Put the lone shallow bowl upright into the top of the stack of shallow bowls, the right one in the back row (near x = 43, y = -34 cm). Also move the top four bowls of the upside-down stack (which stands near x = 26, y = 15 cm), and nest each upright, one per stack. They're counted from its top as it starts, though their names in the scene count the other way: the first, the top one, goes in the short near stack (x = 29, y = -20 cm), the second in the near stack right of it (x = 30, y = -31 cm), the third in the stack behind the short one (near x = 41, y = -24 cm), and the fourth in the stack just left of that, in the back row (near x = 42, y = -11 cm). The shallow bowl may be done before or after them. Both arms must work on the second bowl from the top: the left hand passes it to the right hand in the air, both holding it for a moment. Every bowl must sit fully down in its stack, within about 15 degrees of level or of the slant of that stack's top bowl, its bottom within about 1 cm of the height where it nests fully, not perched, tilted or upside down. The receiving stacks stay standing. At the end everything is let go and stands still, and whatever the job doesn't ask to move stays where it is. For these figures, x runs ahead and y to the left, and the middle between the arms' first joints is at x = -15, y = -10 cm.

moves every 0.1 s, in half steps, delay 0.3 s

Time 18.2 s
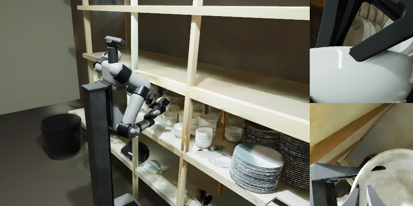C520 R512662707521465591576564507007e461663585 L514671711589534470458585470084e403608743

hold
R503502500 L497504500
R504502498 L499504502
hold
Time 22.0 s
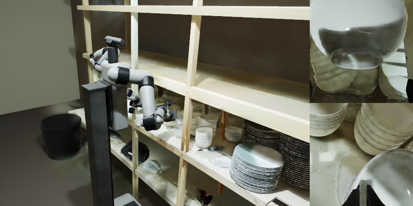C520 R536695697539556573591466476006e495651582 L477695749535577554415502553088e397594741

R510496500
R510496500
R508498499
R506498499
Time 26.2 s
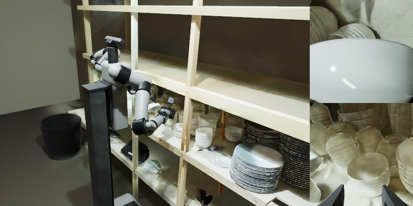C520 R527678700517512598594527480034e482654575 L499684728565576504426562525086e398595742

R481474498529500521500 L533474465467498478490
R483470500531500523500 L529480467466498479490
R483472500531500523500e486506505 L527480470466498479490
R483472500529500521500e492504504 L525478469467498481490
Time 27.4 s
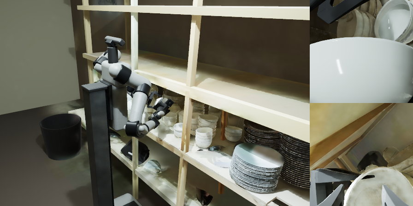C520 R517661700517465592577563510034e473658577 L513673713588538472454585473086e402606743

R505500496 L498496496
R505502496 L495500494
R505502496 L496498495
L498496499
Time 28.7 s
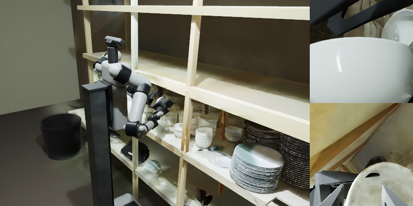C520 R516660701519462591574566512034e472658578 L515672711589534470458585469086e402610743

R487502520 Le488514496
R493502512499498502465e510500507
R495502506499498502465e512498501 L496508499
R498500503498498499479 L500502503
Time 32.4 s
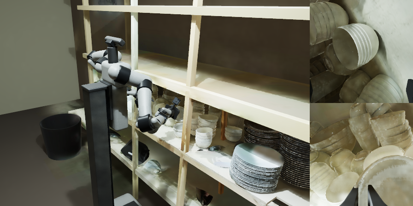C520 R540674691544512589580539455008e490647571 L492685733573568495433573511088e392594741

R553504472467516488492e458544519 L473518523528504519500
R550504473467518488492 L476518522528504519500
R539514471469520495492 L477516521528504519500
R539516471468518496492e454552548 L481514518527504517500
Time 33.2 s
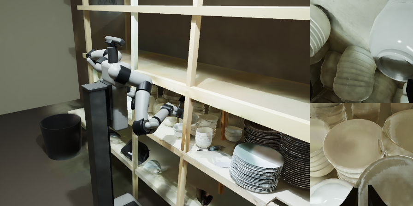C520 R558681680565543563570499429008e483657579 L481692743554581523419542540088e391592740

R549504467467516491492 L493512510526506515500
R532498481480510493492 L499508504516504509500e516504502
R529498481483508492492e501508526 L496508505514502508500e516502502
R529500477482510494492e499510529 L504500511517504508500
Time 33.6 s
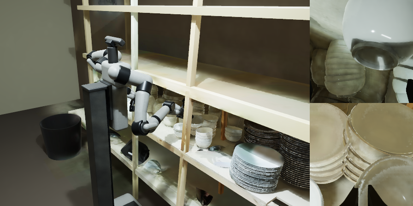C520 R566683674573552544562477425008e482662588 L479694746545581538417523550088e392594740

R527504480482508497492 L509498512516506505500
R525500483485508496492 L502502504511504506500
R524496485486506495492e500506520 L496508502510502507500
R521496486489506494492e492510524 L498506499508502506500
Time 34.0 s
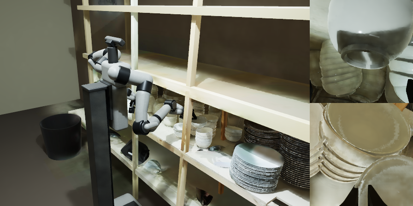C520 R571684670577554534557465426008e483663592 L478695748542579545417513554088e394595741

R513500490491504498492 L500504500506502505500
R511504486491506498492 L498506499506502505500
R512502487491504498492e492506517 L497506500506502505500
R516496485491504496492e489508522 L498506499505502504500
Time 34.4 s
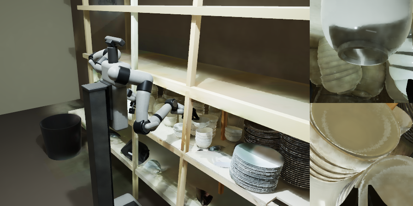C520 R575684668579555528554458427008e483664596 L478696748540577550417506556088e395596741

R509498492496504499492 L498504499505502504500
R506500492 L498504499
R503502492 L500506497
R503500492 L500504497
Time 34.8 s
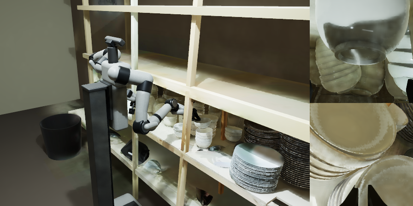C520 R576685667580555524553454429008e482665598 L478696749539576553418503557088e396597741

R503498492 L500504497
R503498492
R504498495
R504498495
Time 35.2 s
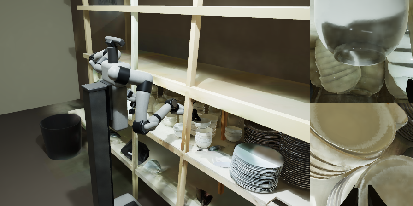C520 R577686667580556523553454429008e482665599 L478696749538576553418502557088e396598741

R502498497
R502498497
hold
hold
hold
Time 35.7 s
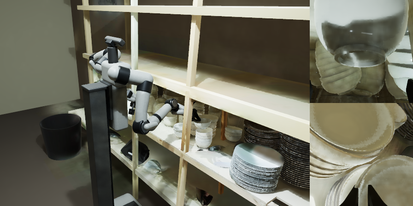C520 R577686666580556522552453429008e482665599 L478697749538576553418501557088e396598741

hold
R506512502499502502492 L500514503
R510524503500502503492 L502530504
R512534507502502504492 L504544505499500502500
R514536508505502504492e478512536 L504552501
R512526511505502504492e476514539 L506544502
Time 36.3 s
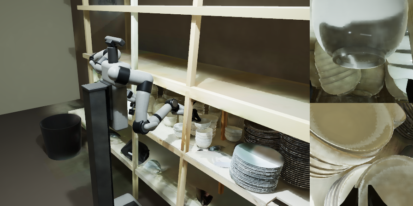C520 R577687666580556521552453428008e482665600 L478698749538576554418500557088e397599741

R504522511506502505492 L505538496498502499500
R498520509505500504492 L507524498
R501516506 L504516501
R499510504503498502515 L503508500500500500460
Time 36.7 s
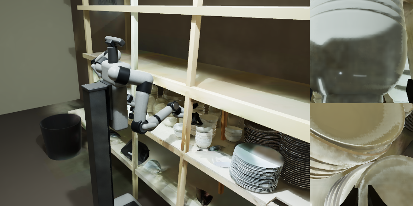C520 R580693666579558519551455427008e480667605 L477707750536576554418498557088e399605741

R498506506503498502515e492504511 L500504500500498500460
R498502506502498501513e493504510 L500502500500498500460
R498502506 L500502500498500499460
R496506505 L500502500498500499460
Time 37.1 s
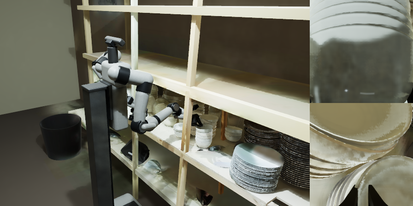C520 R580695666579559519551456426015e479667606 L478710750536576553419498558085e400608741

R495506504
R495506504
R492492504502498497500 L499488502
R492478507506496492500 L499474502
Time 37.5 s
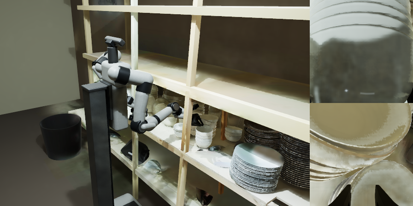C520 R581695667579559519551456426022e478667607 L478710750536576554418498558085e400608741

R474468518513488492500 L501456498
R454470528518480499500 L505442504
R438480536522474507513 L508440503498500496490
R433484540524472511513 L508444499495498496490
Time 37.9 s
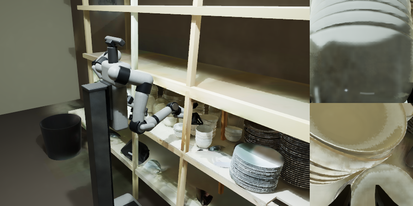C520 R580691668580555523550457425022e476668606 L478708749537577553418499558085e400606741

R435484537526474512508 L520450483483498490490
R437486535528474513500 L531456471475496484490
R442488531528476513500 L534462468472496481490
R443486530529478514500 L541460471470498480490
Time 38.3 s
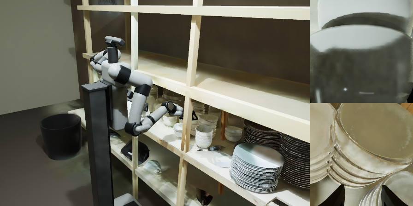C520 R569685675573551544564470429034e470668600 L480699748538578550418503557085e397599741

R444486528529480514500 L543462462467498478490
R447486525531482515500 L540466460467498478490
R448486526531484515500 L542468454465500477490
R454488518528484513500 L537472460467498478490
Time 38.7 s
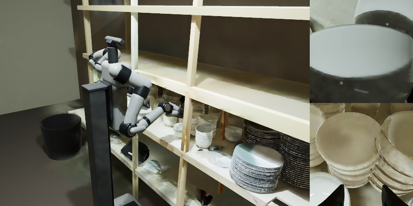C520 R558682681561546565576490436034e464667596 L484693743544583535417522550085e396595741

R454484521532484514500 L534474471468496479490
R451490519531484515500 L532476467468498479490e509492502
R450490520532486517500 L532476467468498479490e510494503
R454486518534486515500 L533474475470496480490
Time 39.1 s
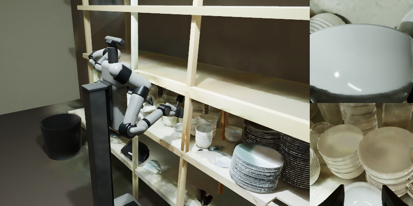C520 R549678686549535580583512445034e463665588 L492688735555582516421546540085e396594741

R457484518534488515500e485494486 L539472471469498477490
R458488516532488517500e493492482 L535476466468498479490
R457486518531486515500 L531478468468496479490
R454486518532486517500 L528480469467496481490
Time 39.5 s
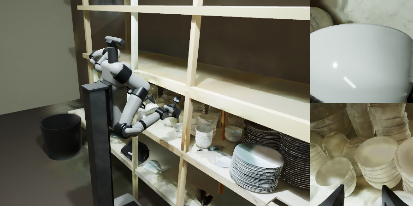C520 R539674690537518591586531459034e457664586 L496685730565576501426563525085e397594742

R454484518534488518500 L531476468467498478490
R457482518535490516500e497494490 L531474468467498478490
R458478516535490516500e505494486 L531472468467496478490
R459482515531486515500 L530472470468496479490
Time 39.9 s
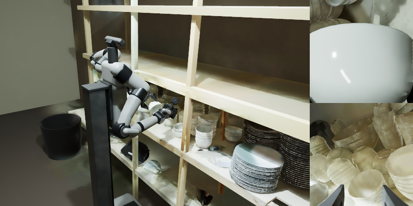C520 R531671694528501596585546475034e455664585 L502681724575565486435576507085e398597742

R474486511520492510500 L522480481481498486490
R481486508517494508500 L519480482484500488490
R478482509518494509500e516496489 L519478484482498487490
R477486508520494510500e524494485 L520476483482498487490
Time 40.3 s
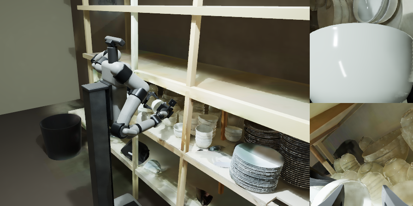C520 R523667697522482596581558492034e454663584 L506678719582552476445583489085e399601743

R482494507512494507500 L516480485486498489490
R481486508517494508500 L520476480482498487490
R473476513523492509500 L524472478478498483490
R484486508515496506500e514500498 L518478483486500489490e497524498
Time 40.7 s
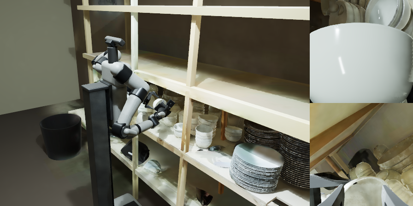C520 R519664698521472594577563502034e455663583 L509676717586544473450584479085e400604743

R499494502506500502500e519498492 L508486493495500494490e494514498
L502492494
L501494496
L500494497
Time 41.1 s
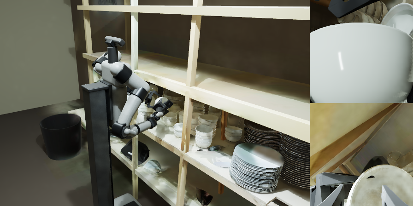C520 R515661700519462591575565512034e455663584 L513672714589534470457585469085e400608743

L500494497
L502494497
L501494498
L501496498
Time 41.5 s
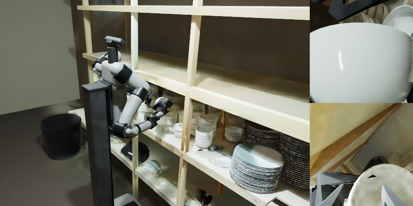C520 R516661700518462591575565512034e456662583 L513672714589534470457585469085e400609743

L501496498
hold
hold
hold
R492498511502498501500
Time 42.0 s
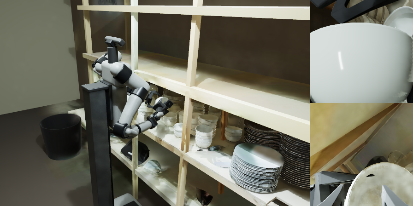C520 R516661700518462591575565512034e457663583 L513672713589533469458585469085e400609743

R485496524502498504500
R481496528
R484494528e518504509
R487498520e525500503
R489498514 Le490510497
R494502508500500497465 Le490510497
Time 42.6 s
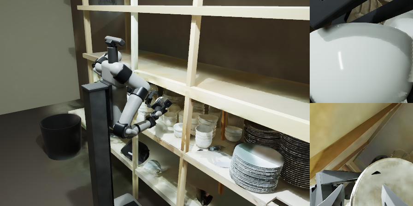C520 R513661704519461590572568514034e457663585 L513671713589533469458585469085e400609743

R495500506501498498465 L496506499
R499498502501498498479 L494510501
R502494501500500500487
R502494501500500500488
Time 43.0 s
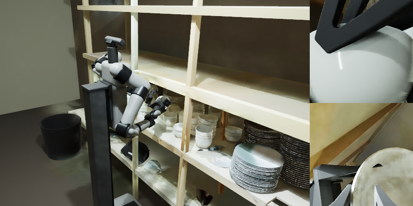C520 R511661706518462590573567514017e460663585 L513670714590532470459586469085e399610742

R502496501500500500488
R502496501
R502496501
R502496501 L500500497499500502514
R502496501 L498500499499500502506
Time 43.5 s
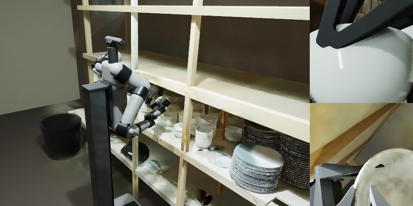C520 R511661706518462591573567514012e460663585 L513671714590533470458586469085e399610742

L500500500500500500506
R496500499503498500493
R496500499503498500493
R497502500500500500493
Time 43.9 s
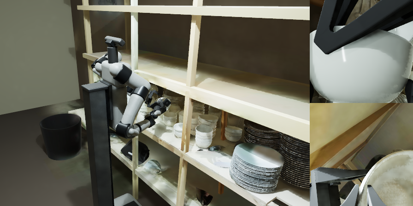C520 R512661706519463591573567512007e460663586 L513671713589533469458585469087e399610742

hold
R504500495 L488500519
R506500492 L477500535
R524500495492502494493e531494488 L462512551508498506500
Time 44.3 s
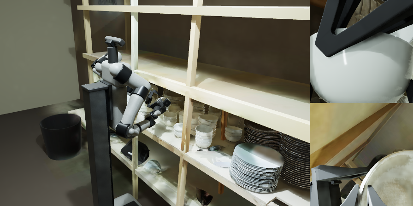C520 R512661706518462591573567513008e460663586 L513671713589533469458585469088e399609742

R540502500487506488493e547494490 L457520558517498510500
R562502507478510479493 L454528548526500515500
R574502510475512474493 L452534544533500519500
R575504513470510473493 L453538543536500522500
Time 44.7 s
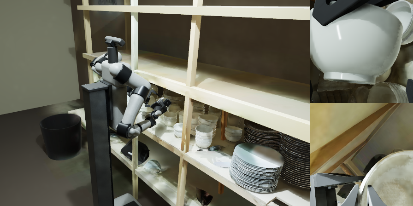C520 R514662706519464592574566511008e462663585 L508673718588536470456585471088e397606742

R569508514470510473492 L455536534533502522500
R569508511470512473492 L458532536534502521500
R570506510472512474493 L459530535534500521500
R566506509472512474493 L463528533534500521500
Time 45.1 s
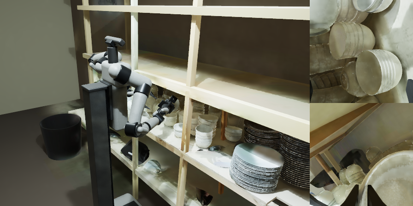C520 R528662708521477595584555495008e473663586 L499679727583552479445583490088e394599742

R564508508470512473493e561482505 L465526531533502522500
R560510507469512475493e559478504 L467524531533504522500
R559510504467510473493 L467522531534504521500
R552512504469510475493 L470520527534504521500
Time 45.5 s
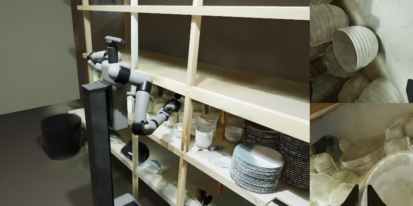C520 R540664710526492596590538479008e482661588 L492686733574567493434574510088e392595741

R549512504469510475493 L472520524534502521500
R545514503468510476493 L477518525534504521500
R544514501468510476493 L479518522533504519500
R543514499469510475493 L482516521533504519500
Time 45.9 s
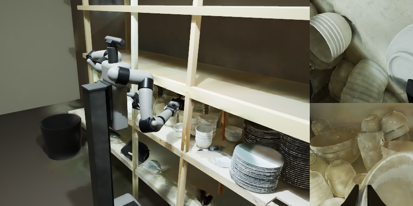C520 R550667711533508594593517467007e492658590 L485691739563577508424559529088e391593741

R538516499468510476493 L484516518533506519500
R532518497468510476493 L490514513531508518500
R530514497469508477493 L493512512530506517500
R522508497479506484493e504502515 L497508508519502512500
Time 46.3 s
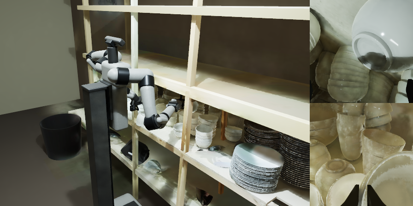C520 R557671712540523589592496460007e498655592 L480695745551581527418537544088e391594740

R518506496484506485493e496508515 L498506506516502509500
R511506498484506488493 L496508509517504510500
R506510499483504490493 L497508508517504510500
R514500498487504488493 L499506504514504508500e516504502
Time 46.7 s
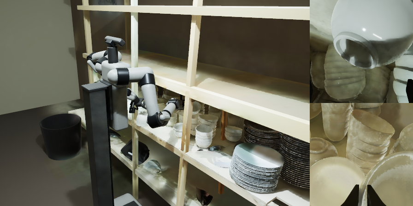C520 R561675711547534582588477459007e502653595 L479697746544581539417520552088e392597741

R518500496488504486493e498506513 L499506502512504507500e516504502
R514504495485504486493e492510514 L506498512516504505500
R506508499484504491493 L512494514518502506500
R504504498490504493493 L504500505511502506500
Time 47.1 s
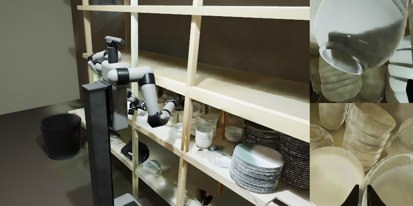C520 R561677711550539577586468461007e502653597 L476700746539580546418508556088e394599741

R506496502496502495493 L504500501
R512492497
R512490497
R510492497
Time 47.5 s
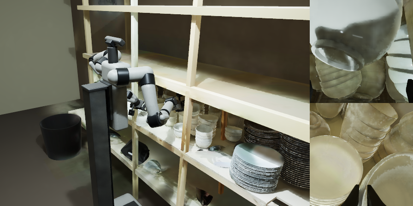C520 R561680711552544573585462463007e502654599 L478699748538576553418501558088e395600741

R511492496
R508494499
R506496499
R504498498
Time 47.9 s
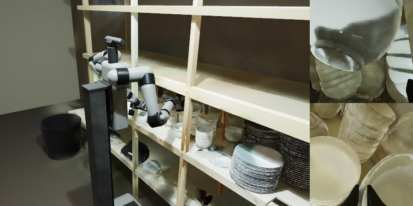C520 R561679711552544573584461463007e502654599 L478699748538576553418501558088e395600741

hold
hold
hold
hold
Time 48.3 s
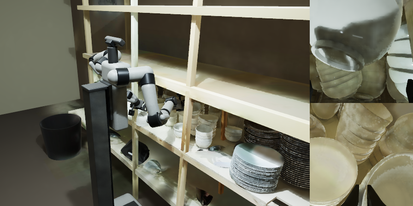C520 R562679711553543573584460462007e502654599 L478699748538576553419501558088e396601741

R501510498496500502493 L507510498505498506500
R502520497492500504493 L515520494508496513500
R501528498487500508493 L524530485508494519500
R498532503484500508493 L528534483510494520500
R495526506487500508493e499506522 L522534491511496518500
R495520506490498507493e496508519 L514534495508496516500
R495516504492498507493 L500530500506496512500
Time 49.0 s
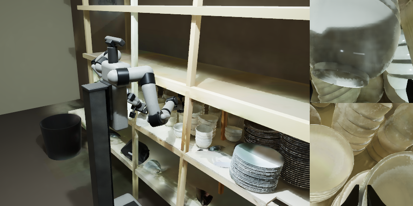C520 R564683709554549568584459463007e503653600 L479704747527576559417487555088e400606742

R497518500492500507493 L500524500504498505500
R498512503494500505493 L499518502
R495510504495500504493 L498514503500498503500
R495508504496498502516 L499506502499500502460
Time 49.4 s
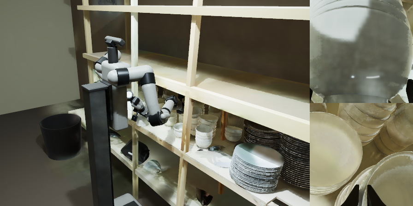C520 R563687710552556564585460466007e503654603 L481710747518575564418476552088e406614741

R496506502499498502516 L500504500500500500460
R496504502499498502514 L497502500500498500460
R492508501 L497502500500498500460
R494506501 L497502500500498500460
